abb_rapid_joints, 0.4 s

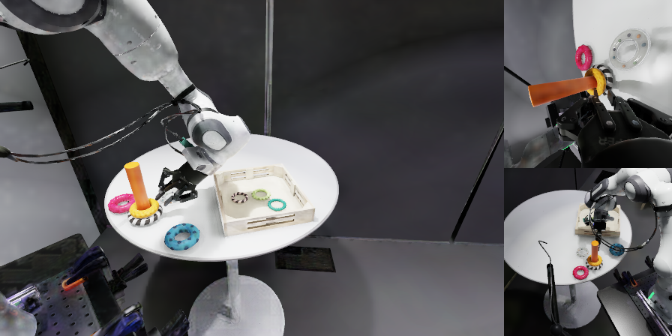R joints 6 37 0 -110 30 101 111, 418 166 68, -65 42 -64, 54 -35 -77, 30. Camera 183 -488 530, 60 64 -49, 72 -69 -1
MoveAbsJ [6.2,36.7,0.1,-110.2,30.1,101.5,111.3], vmax, fine, tool0;
g_MoveTo 29.6;

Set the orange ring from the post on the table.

MoveAbsJ [6.0,37.2,0.2,-109.5,31.1,101.8,112.2], vmax, fine, tool0;
g_MoveTo 29.9;
